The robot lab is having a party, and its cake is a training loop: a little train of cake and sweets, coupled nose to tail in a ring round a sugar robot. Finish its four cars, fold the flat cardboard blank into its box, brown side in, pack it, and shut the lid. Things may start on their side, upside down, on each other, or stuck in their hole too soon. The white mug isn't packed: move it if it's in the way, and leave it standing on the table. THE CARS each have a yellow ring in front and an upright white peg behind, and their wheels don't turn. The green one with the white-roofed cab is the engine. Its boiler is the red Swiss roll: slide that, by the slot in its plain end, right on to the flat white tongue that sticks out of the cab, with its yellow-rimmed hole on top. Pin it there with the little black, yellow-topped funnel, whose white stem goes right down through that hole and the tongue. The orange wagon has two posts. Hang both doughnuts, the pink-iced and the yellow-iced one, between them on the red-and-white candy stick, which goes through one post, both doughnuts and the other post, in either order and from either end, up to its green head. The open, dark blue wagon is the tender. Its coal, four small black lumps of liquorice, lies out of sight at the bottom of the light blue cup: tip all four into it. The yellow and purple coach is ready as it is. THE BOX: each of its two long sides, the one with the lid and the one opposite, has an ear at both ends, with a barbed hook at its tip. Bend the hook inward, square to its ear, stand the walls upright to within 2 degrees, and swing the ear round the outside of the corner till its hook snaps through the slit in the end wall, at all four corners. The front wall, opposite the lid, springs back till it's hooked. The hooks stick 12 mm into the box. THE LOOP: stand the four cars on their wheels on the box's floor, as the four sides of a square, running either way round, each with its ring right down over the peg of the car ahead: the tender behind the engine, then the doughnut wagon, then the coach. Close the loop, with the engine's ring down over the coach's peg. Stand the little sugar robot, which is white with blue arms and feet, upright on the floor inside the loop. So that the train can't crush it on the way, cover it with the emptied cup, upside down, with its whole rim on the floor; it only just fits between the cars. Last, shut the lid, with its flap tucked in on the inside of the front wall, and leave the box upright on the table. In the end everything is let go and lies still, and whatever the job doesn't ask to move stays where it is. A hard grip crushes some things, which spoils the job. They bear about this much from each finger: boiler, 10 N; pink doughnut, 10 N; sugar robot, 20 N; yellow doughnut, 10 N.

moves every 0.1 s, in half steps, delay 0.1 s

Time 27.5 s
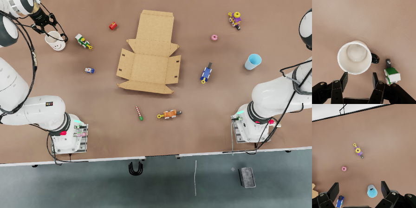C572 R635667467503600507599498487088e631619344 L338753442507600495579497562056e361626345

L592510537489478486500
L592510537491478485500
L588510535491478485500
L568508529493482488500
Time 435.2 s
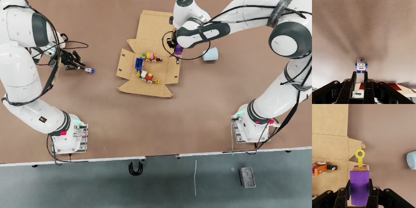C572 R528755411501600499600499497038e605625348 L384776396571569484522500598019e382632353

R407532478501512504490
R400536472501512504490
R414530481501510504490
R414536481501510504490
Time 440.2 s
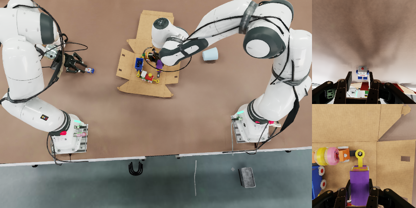C572 R502771398499600499599501486038e590636355 L384781395576562481523502597039e382640361

L503518508504496495500
L503518508504496495500
L502516506502496496500
L500512503
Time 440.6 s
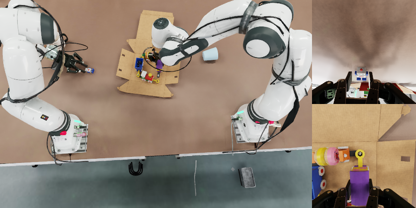C572 R502771398499600499599501486038e590636355 L385782396577562483522500598039e382640362

L500506503
hold
L502496503
L501494502
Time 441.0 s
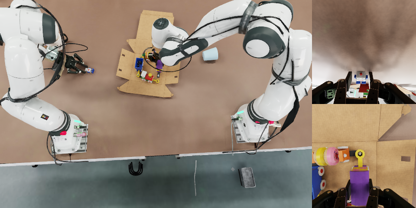C572 R502772398499600499599501486038e590636355 L384784396578561484521500598039e382642364

L503496500
L502496499
L502496499
L502496499
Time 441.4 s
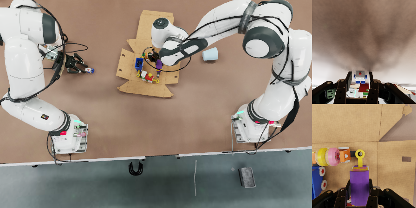C572 R501772399499600499599501486038e589637355 L385784396578561484521500598039e382642364

L502496499
L502496499
R502506499 L502496499500500500479
R502512499 L502496499500500500479
R502518499 L502496499500500500481
R499522498 L502496499
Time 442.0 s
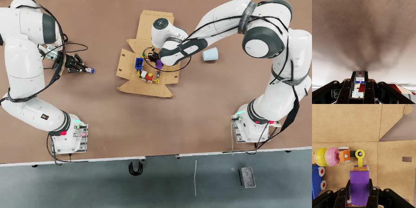C572 R502772399499600499599501486038e589637356 L385784396578561484521500598020e382642364

R497518500 L502496499
R497518500 L502496499
R496516501 L502496499
R496512501 L502496499
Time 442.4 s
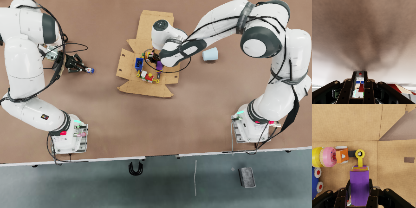C572 R502775398499600498599500487038e588638357 L385784396578561484521500598019e382642364

R496508501 L500496497
R496504501 L500498497
L499498496
L499500496
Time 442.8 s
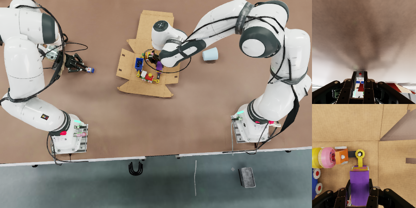C572 R502776399499600499599501487038e588639357 L385783397578561484521499598019e382642364

L499500496
hold
hold
hold
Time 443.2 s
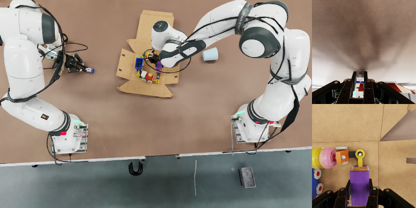C572 R501776399499600499599501486038e588639357 L385783396578561484521499598019e382642363

hold
R502502499500500500514 L499494498
R502502499500500500514 L499486498
R502480499500500500514 L499478498
R502462499500500500510 L498474497
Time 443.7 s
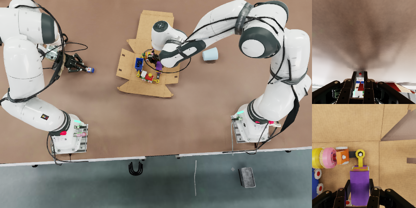C572 R501776399499600499599501486047e588639357 L385782396578561484520499598019e381641363

R504448499 L499472496
R508450497 L499480496
R514446492 L499484496
R516448488 L498488494
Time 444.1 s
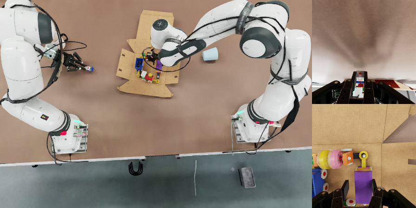C572 R500774400497600501599503486052e588638356 L385779397578560484520499598019e381639361

R517448487496500495500 L496490495
R516450485496500495500 L496490495
R518454484495500496500 L498490497
R518456484495502496500 L498490497
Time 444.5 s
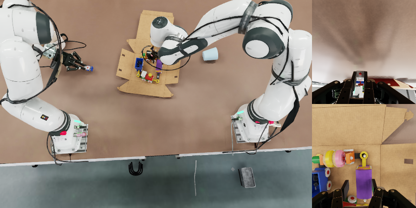C572 R499769400498600502599503486052e589636355 L385777396578560485520499598019e380637359

R518458484495502496500 L498490497
R518460484495502496500 L498492497
R518466484493502498500 L498494497
R517470482493502498500 L498496497
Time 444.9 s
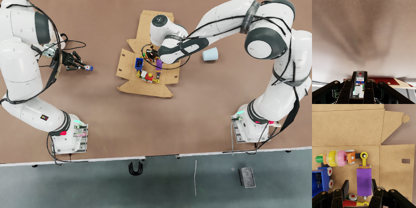C572 R499766401498600502599502487052e590635354 L385776396578560485520499598019e380637358

R517474482493502498500 L498498497
R518476481492502496500 L496500495
R518478481492502496500 L496500498
R517476482493502498500
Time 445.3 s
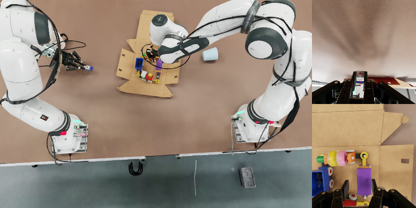C572 R500766401498600502599502487052e591635353 L385776396578561484521499598019e380636358

R513478485494502499500
R510484490
R509494493
R509502495
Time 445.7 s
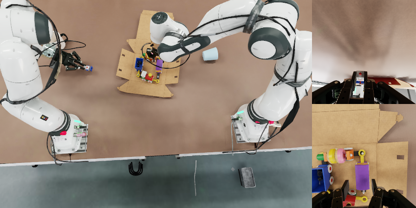C572 R501762399499600500599501485052e592633352 L385776396578561484521500598019e380636358

R508506497
R503506498
hold
R496500501
